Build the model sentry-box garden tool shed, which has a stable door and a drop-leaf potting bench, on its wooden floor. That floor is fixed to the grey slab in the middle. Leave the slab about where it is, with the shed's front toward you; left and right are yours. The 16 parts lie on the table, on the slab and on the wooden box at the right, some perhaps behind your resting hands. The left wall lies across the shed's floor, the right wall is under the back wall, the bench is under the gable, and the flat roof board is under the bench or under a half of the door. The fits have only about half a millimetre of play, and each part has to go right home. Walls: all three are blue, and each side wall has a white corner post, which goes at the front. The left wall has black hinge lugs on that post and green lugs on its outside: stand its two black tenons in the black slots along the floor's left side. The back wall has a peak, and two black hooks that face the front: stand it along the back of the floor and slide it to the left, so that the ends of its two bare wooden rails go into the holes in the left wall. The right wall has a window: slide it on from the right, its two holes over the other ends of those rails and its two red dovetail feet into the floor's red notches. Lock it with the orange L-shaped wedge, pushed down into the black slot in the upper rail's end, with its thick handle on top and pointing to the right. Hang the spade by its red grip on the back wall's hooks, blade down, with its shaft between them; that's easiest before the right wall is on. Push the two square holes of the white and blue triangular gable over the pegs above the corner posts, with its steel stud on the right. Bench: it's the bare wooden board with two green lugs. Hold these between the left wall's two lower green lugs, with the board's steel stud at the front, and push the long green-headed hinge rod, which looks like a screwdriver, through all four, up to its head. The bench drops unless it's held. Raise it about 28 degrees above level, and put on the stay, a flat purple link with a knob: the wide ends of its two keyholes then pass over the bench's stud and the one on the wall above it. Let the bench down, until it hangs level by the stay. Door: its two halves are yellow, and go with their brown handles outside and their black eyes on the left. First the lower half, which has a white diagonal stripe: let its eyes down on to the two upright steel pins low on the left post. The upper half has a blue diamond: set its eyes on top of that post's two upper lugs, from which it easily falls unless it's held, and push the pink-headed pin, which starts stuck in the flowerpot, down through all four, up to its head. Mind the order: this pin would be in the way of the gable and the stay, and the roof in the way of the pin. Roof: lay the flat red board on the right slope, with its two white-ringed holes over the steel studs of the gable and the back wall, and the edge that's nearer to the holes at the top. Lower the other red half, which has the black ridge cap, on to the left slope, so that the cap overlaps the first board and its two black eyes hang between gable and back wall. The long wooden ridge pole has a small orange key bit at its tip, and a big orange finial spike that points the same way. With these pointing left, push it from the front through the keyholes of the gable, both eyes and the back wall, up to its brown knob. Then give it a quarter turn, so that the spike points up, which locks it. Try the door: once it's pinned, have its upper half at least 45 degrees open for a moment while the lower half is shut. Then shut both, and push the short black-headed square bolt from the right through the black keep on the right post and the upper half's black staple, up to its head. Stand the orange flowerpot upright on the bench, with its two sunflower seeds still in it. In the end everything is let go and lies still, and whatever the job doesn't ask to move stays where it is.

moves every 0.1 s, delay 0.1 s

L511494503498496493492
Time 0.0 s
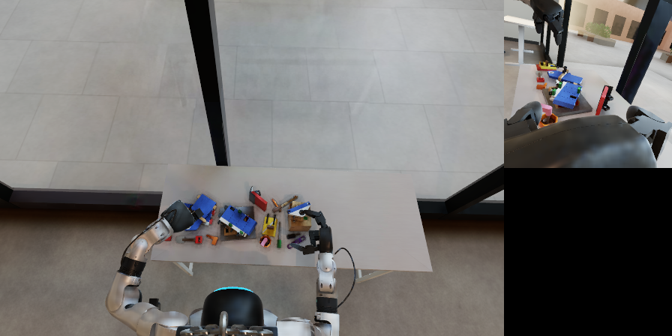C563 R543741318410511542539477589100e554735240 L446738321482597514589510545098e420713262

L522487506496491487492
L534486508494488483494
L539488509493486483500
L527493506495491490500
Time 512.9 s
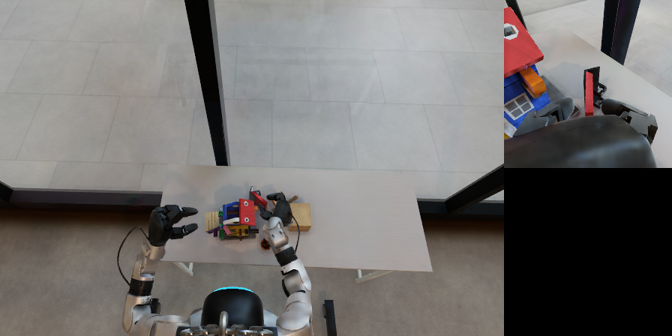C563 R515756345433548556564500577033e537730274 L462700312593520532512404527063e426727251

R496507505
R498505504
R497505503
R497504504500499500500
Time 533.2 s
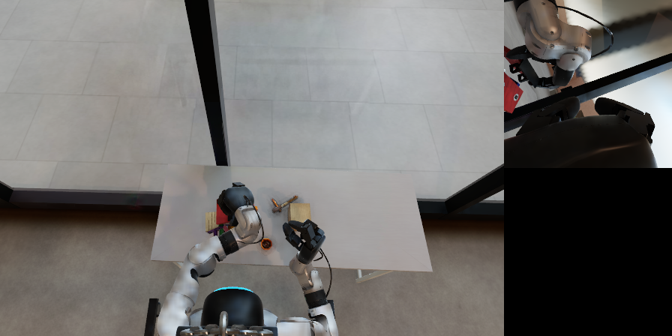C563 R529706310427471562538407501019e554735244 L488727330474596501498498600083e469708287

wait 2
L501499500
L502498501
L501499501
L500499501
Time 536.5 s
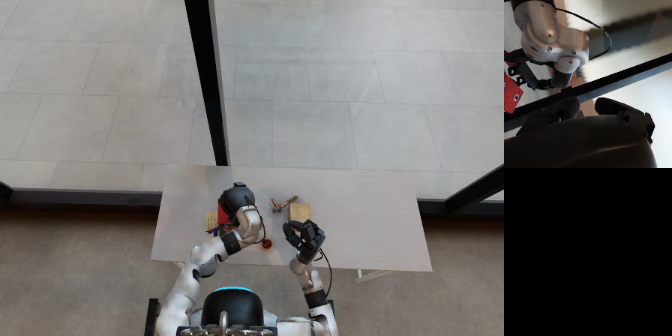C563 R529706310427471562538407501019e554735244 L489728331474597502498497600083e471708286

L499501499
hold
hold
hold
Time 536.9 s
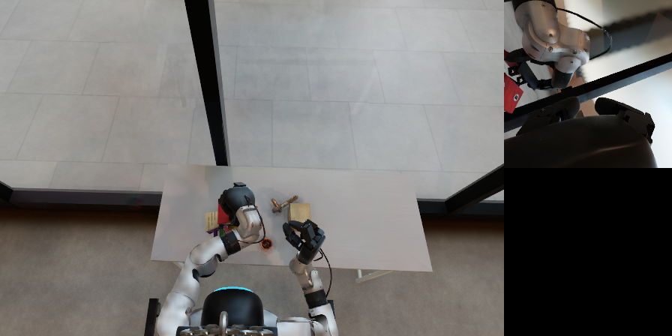C563 R529706310427471562538407501019e554735244 L489728331474597502498497600083e470708287

hold
L499499499
L499497499
L500497500
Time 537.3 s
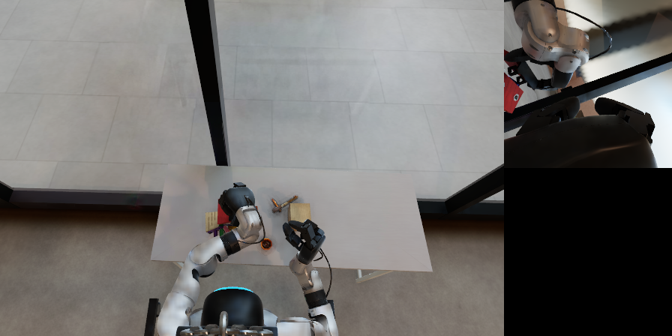C563 R529706310427471562538407501019e554735244 L489728331474597502498498600083e470708287

L501497500
L501498501
L500498501
L500498501
L501498501
L501498501
hold
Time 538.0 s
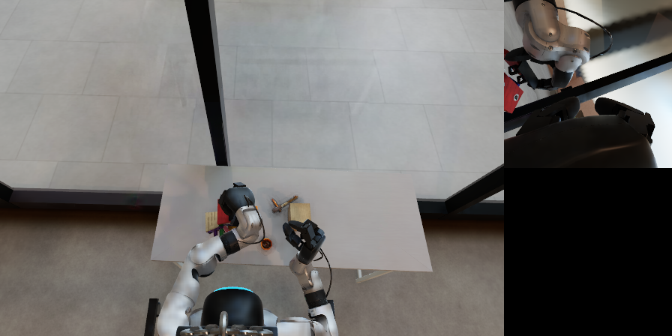C563 R529706310427471562538407501019e554735244 L489728331474596502498498600083e470707287

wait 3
L499500499499499500490
L498500498498498500490
L498500498498498500490
L498500499
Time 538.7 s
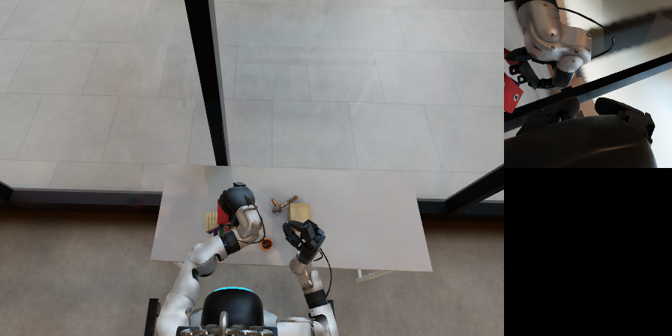C563 R529706310427471562538407501019e554735244 L489727330474597501497499600083e470707287

hold
L499501500
L499502500
L499503500
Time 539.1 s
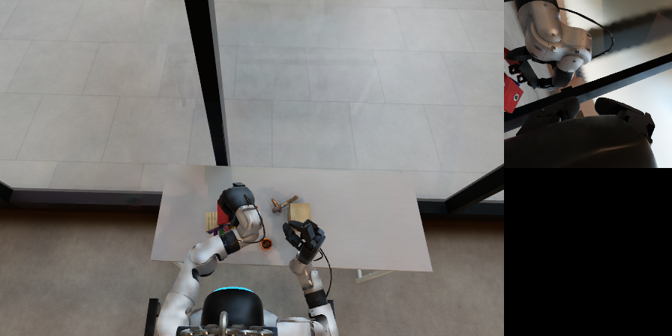C563 R529706310427471562538407501019e554735244 L488727330474597500496500600083e470707287

L500504500
L500505500
L500506500
L500506500
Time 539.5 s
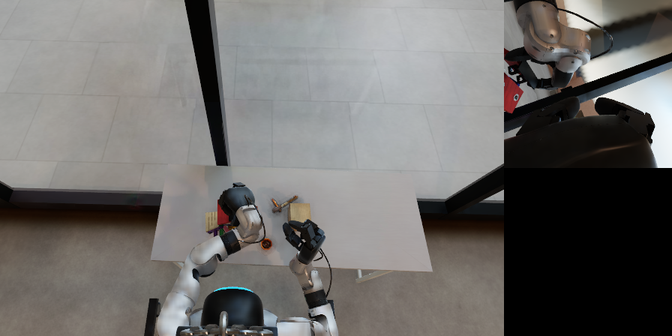C563 R529706310427471562538407501019e554735244 L488728330474596500496499600083e470707287

L500506499
L500506499
L500507499
L500507499
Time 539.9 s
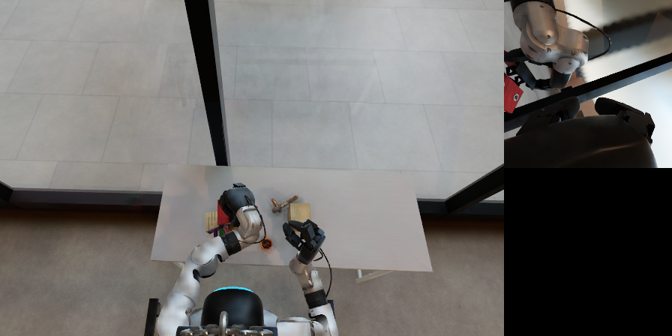C563 R529706310427471562538407501019e554735244 L489729330473596501497498600083e471708286

L499507499
L500507499
L500505499
L500504499
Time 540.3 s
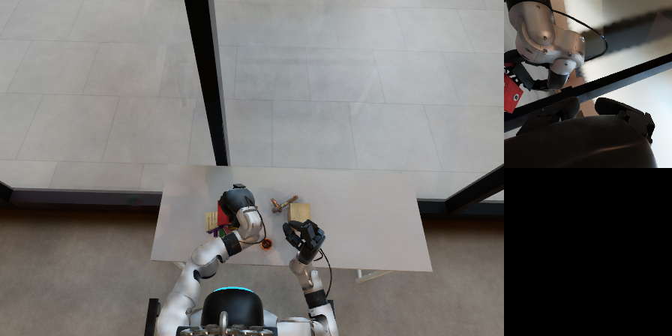C563 R529706310427471562538407501019e554735244 L489730330473596501497498600083e471709286

L499503499
L499503499
L500503499
hold
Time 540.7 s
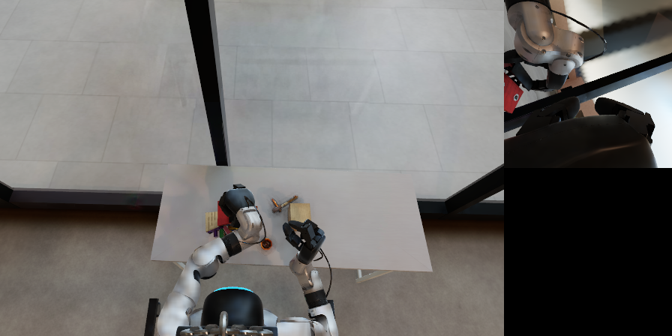C563 R529706310427471562538407501019e554735244 L488731330473596500496499600083e471709286

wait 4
L500500500
L500500501
L500501501
hold
L500502500
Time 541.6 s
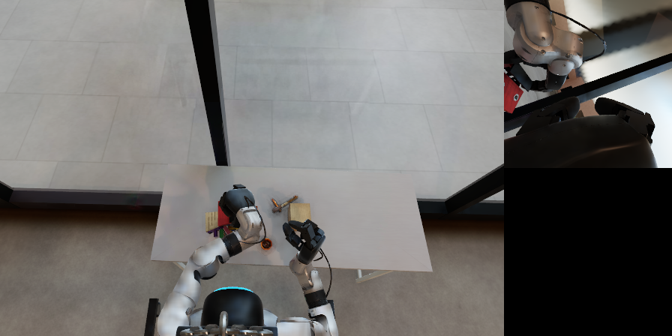C563 R529706310427471562538407501019e554735244 L489731330474597500496499600083e472709286

L500503500
L501504500
L501505500
L501505500
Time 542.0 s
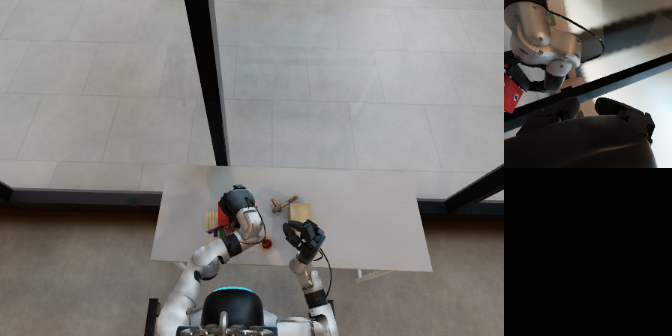C563 R529706310427471562538407501019e554735244 L489732330474596500497499600083e472710285

L500505501
L500504501
L500504500
L500502500
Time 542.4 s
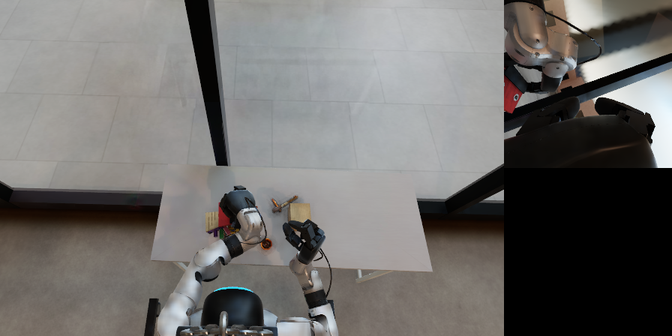C563 R529706310427471562538407501019e554735244 L489734330474596500496499600083e473711285

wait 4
L500500500
hold
hold
hold
L500500500500500500518
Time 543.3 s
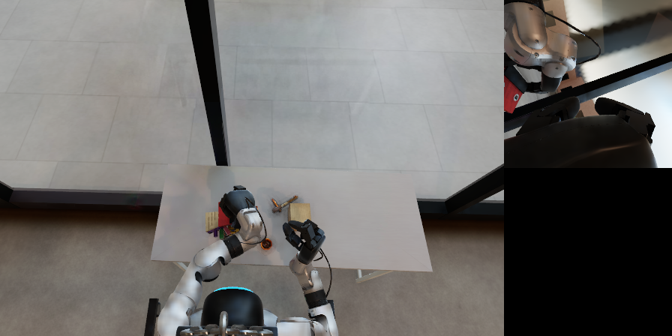C563 R529706310427471562538407501019e554735244 L489734331474596500496499600083e473711284

L500500500500500500518
L500500500500500500516
L500499500500500500511
L500499500500500500508
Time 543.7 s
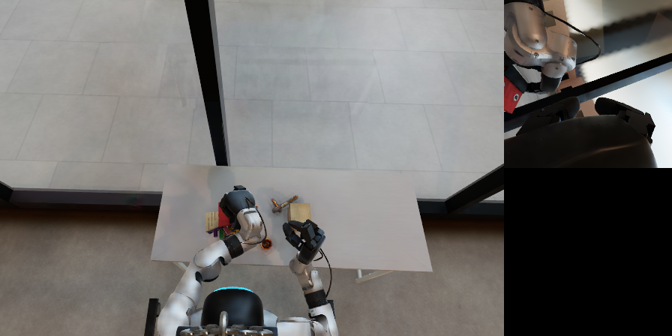C563 R529706310427471562538407501019e554735244 L489734330474597500496499600089e473711284

L500499500501500500506
L500499501501500500505
L500499501501500500505
L500499501501500501505
hold
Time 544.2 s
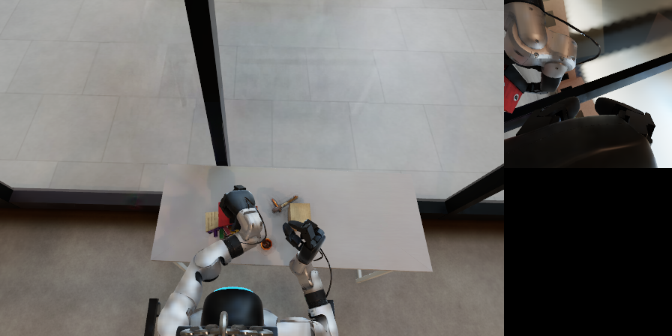C563 R529706310427471562538407501019e554735244 L489734330474597500496499600092e473711284

hold
hold
hold
L500495500
L500490500
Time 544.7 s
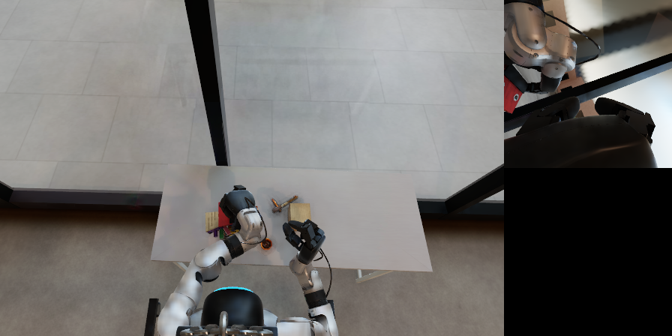C563 R529706310427471562538407501019e554735244 L489734331473596500496499600092e473710285

L500484499
L501480499
L501478499
L501478498
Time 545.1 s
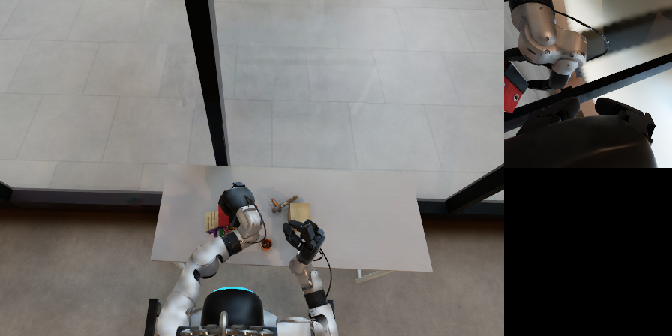C563 R529706310427471562538407501019e554735244 L488728331473596501495498600092e471708286

L501486498
L500494499
hold
hold
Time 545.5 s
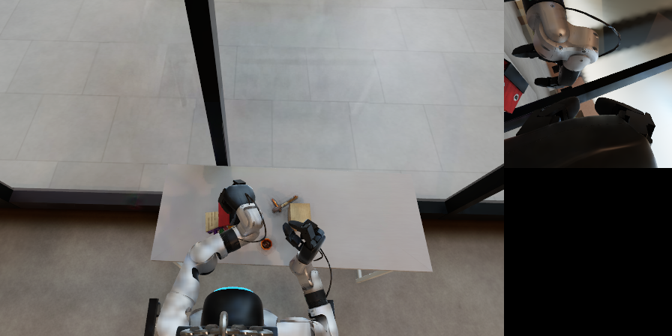C563 R529706310427471562538407501019e554734245 L489724331473596501496498600092e470705288

hold
R501499508496499493507 L496494500499500498500
R501497516492499486507 L492489501
R501499522489499482506 L486484502500500496500
R499502523489500482505 L483482501499500494500
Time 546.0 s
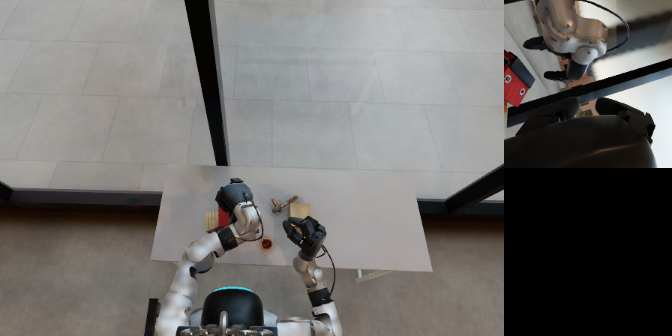C563 R529706313424483562527404507021e557732246 L486722331474597501495498600092e467703288

R498508522488500482505 L475481502499500491500
R498512522488500482505 L471482502499501490500
R498515520488500483505 L466490503499501488500
R498516519489501484500 L464498503498501487500
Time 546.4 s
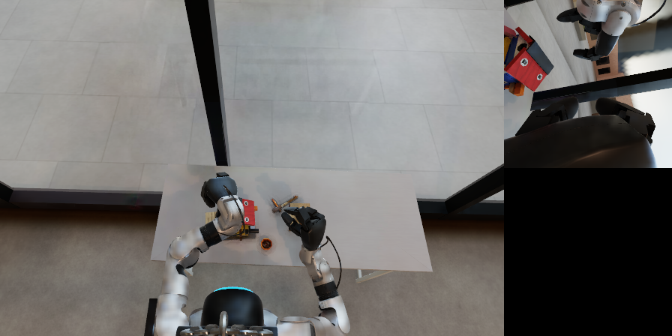C563 R528708320422509561506402521022e561728250 L476715333482598501494498600092e457701290

R499513515491501488500 L472501503499501489500
R499514514491501487500 L474507503499501489500
R499515514491501486500 L473514503500501489500
R500514512493501487500 L473515503500500490500
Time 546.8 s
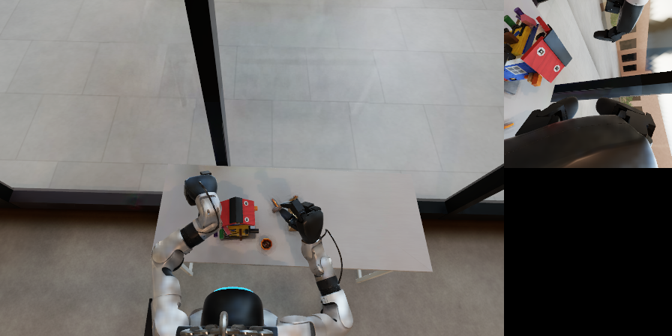C563 R526713324424528559491406532022e562726253 L464718334493600499494501600092e446704288

R500516512493502487500 L477518504500501491500
R501517513492502485500 L478523504500501491500
R501515512492502486500 L479523503500500492500
R501519513491502485500 L488511503501500494500
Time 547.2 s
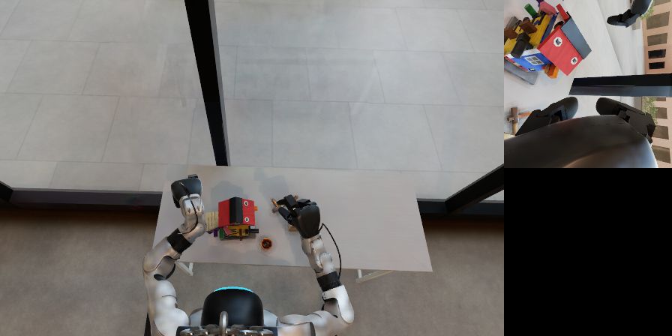C563 R525718328430545555476412542022e563724256 L455726335502600497494503600092e440710284

R501523514490503483500 L496501502502500497500
R502527515490503480500 L499498501
R503529515489504480500
R503530514489504480500
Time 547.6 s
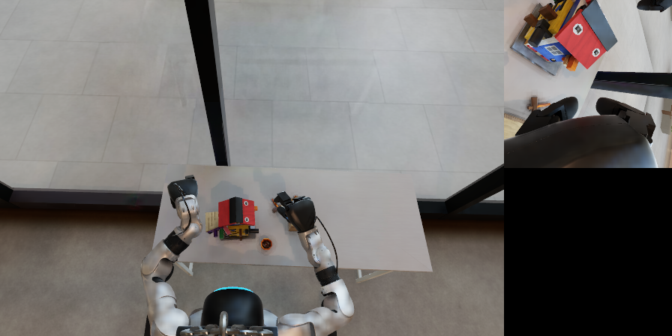C563 R524727332441565549460425552022e562722259 L454728335504600498495502600092e438711282

R503530514489505480500
R503531512489505480500
R503532512490506480500
R504532511490506479500
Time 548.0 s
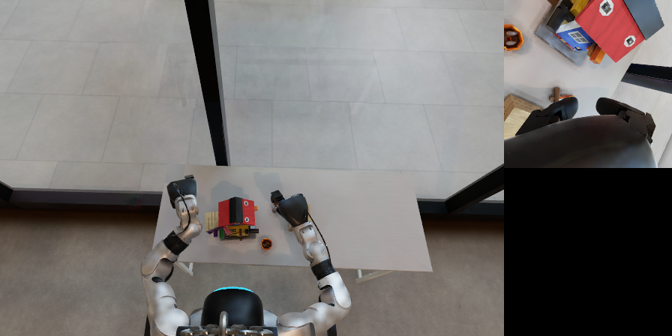C563 R524738335460583540447444563022e560722264 L454727335505600499494502600092e438711282

R504532512491507479500
R504532511491507479500
R504532511492508479500
R504532511492509479500
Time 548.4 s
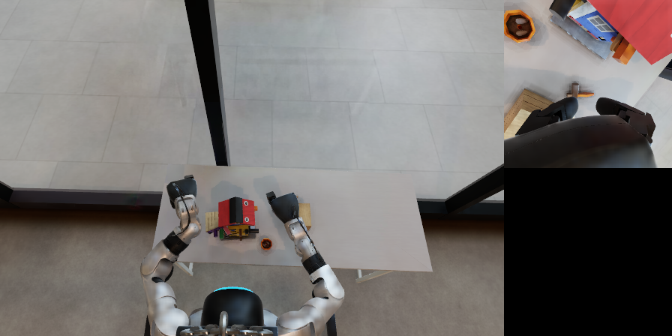C563 R524750338483594530440466573022e556722269 L453727335505600499494502600092e438712282

R504530510493509480500
R504520508496506486500
R504515507498506488500
R502512507498505489500
